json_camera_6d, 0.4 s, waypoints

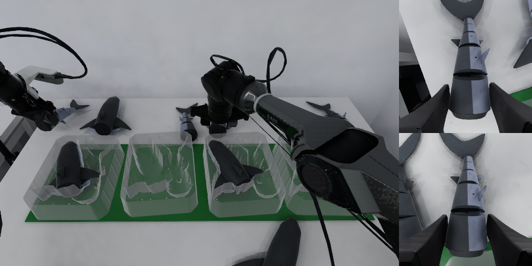R 52 -23 687, 4 36 93, 99 8 -7, 44. L -419 -39 675, 10 46 88, 96 19 -20, 45. Camera 507, 0 -72 -70
{"right": {"position": [0.052, -0.023, 0.687], "rotation": [0.096, -0.930, 0.354, 0.995, 0.076, -0.071], "gripper": 0.044}, "left": {"position": [-0.419, -0.039, 0.675], "rotation": [0.259, -0.870, 0.419, 0.961, 0.188, -0.205], "gripper": 0.045}}

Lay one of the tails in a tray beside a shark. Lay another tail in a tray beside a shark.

{"right": {"position": [0.076, -0.052, 0.591], "rotation": [0.074, -0.961, 0.265, 0.997, 0.066, -0.041], "gripper": 0.030}, "left": {"position": [-0.366, -0.067, 0.562], "rotation": [0.199, -0.928, 0.316, 0.976, 0.161, -0.144], "gripper": 0.030}}
